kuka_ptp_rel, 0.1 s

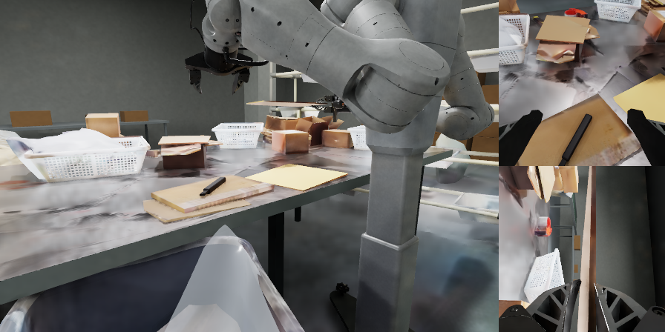R joints -113 -78 106 -122 -67 -29 13, 452 -207 260, 93 38 0, 0 0 100, 14. L joints 132 -65 -166 -129 -18 48 -81, 255 398 302, 75 -33 -57, -39 -92 3, 82. Camera -381 778 266, 78 -59 -21, -61 -80 -2

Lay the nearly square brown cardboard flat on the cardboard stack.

R: PTP_REL {A1 2.28, A2 -0.67, A3 -2.30, A4 2.56, A5 -0.15, A6 1.60, A7 -0.51}
R: GRIP(0.0)
